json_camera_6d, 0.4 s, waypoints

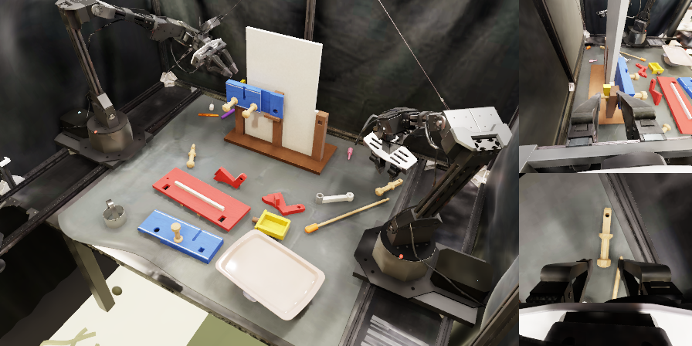R 357 4 1145, 22 60 77, 57 56 -60, 31. L -87 -317 1284, 79 61 -10, -49 52 -70, 26. Camera 855, 0 -74 -68
{"right": {"position": [0.357, 0.004, 1.145], "rotation": [0.791, -0.571, 0.221, 0.572, 0.561, -0.599], "gripper": 0.031}, "left": {"position": [-0.087, -0.317, 1.284], "rotation": [0.377, -0.600, -0.706, -0.487, 0.520, -0.702], "gripper": 0.026}}

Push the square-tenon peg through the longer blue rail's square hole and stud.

{"right": {"position": [0.369, 0.016, 1.168], "rotation": [0.827, -0.534, 0.175, 0.510, 0.582, -0.634], "gripper": 0.032}, "left": {"position": [-0.087, -0.324, 1.282], "rotation": [0.361, -0.601, -0.713, -0.483, 0.533, -0.695], "gripper": 0.026}}
